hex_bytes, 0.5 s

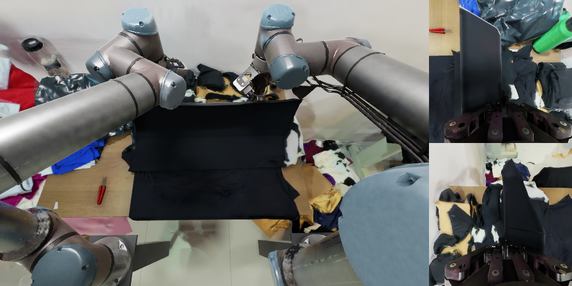R 153 587 458, 1 100 0, 2 0 -100, 9. L -177 591 449, 0 100 0, -2 0 100, 9. Camera 762, 0 90 43, 100 0 0

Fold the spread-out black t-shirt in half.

7F9661AEE800800800FF07FF994AF0800800800FEA
